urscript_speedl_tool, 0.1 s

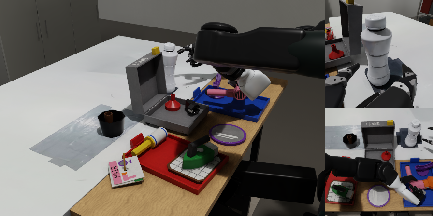R 76 462 1250, -80 26 -54, -56 -1 83, 71, tips 22 51 204, 19 140 201, 3 68 134, -20 76 137, -43 84 138. L 266 504 1062, -8 55 83, 82 51 -26, 41, tips 5 82 186, 9 144 182, 20 97 133, 42 104 129, 65 111 125. Camera 578, 0 48 88, 100 -1 0

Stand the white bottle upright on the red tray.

speedl(in_tool([0.000, 0.000, 0.000, 0.00, 0.00, 0.00]), a=5) # right
rq_move(51) # right
set_thumb([0.000, 0.000, 0.000]) # right
set_index([0.000, 0.000, 0.000]) # right
set_middle([0.000, 0.000, 0.000]) # right
set_ring([0.000, 0.000, 0.000]) # right
set_little([0.000, 0.000, 0.000]) # right
speedl(in_tool([-0.023, 0.009, 0.015, 0.00, 0.00, 0.00]), a=5) # left
rq_move(165) # left
set_thumb([0.000, 0.000, 0.000]) # left
set_index([0.000, 0.000, 0.000]) # left
set_middle([0.000, 0.000, 0.000]) # left
set_ring([0.000, 0.000, 0.000]) # left
set_little([0.000, 0.000, 0.000]) # left
